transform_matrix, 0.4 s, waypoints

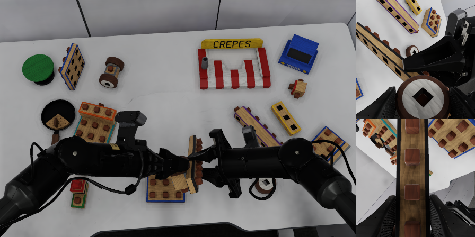R 248 -67 183, 20 77 -61, -77 -27 -58, 31. L 239 -17 236, 10 -78 -62, -33 -61 72, 51. Camera 24 -13 940, 40 -2 -92, -6 -100 0
right matrix: 0.612 -0.766 0.196 0.248 -0.581 -0.267 0.769 -0.067 -0.537 -0.585 -0.608 0.183; gripper: 0.031
left matrix: 0.938 -0.332 0.099 0.239 -0.133 -0.609 -0.782 -0.017 0.320 0.720 -0.616 0.236; gripper: 0.051

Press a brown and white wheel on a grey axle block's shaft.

right matrix: 0.612 -0.766 0.196 0.247 -0.581 -0.267 0.769 -0.066 -0.537 -0.584 -0.609 0.183; gripper: 0.000
left matrix: 0.937 -0.335 0.103 0.241 -0.131 -0.610 -0.782 -0.017 0.325 0.719 -0.615 0.238; gripper: 0.010
